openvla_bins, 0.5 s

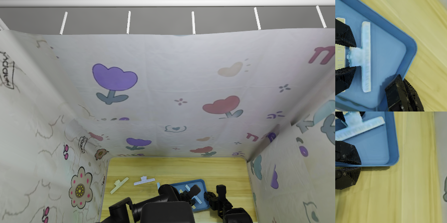R 254 536 1331, -27 -3 96, 96 -3 27, 2. L 146 556 1321, 33 23 92, 63 67 -39, 35. Camera 1446, -1 -50 -87

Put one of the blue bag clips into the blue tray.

128 128 128 128 128 128 0 129 131 134 128 128 128 0
